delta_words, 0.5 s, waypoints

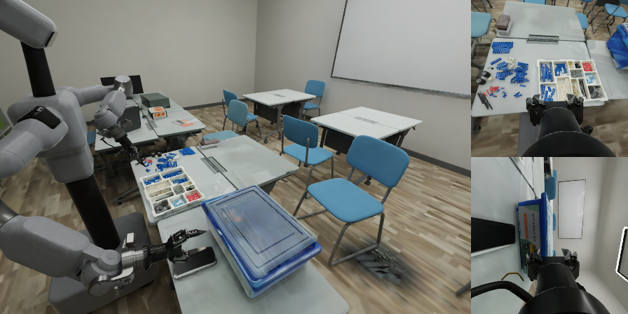R -110 587 482, 89 14 44, 13 -99 7, 76. L -532 600 1028, 41 91 10, 46 -12 -88, 87. Camera 754, 0 48 88, 100 0 0

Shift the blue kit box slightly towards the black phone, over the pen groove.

R left 23 up 32 away 27 tipaway 1 ccw 1 open 12 L right 0 tipaway 0 close 1
